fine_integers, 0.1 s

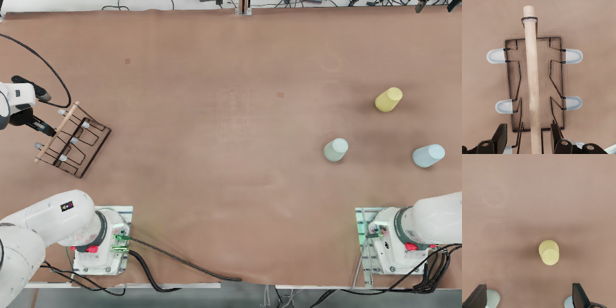R 579 -533 402, -7 0 -100, 2 -100 0, 84. L 312 665 214, -1 2 -100, -46 -89 -2, 46. Camera -42 32 1050, 30 2 -95, -1 -100 -3
57860,-53315,40237,-31364,-345,1166,8431,31172,66525,21406,-30291,7414,169,4622

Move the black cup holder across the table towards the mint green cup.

57860,-53314,40238,-31364,-345,1166,8428,32398,65317,20044,-30613,7104,5,4632
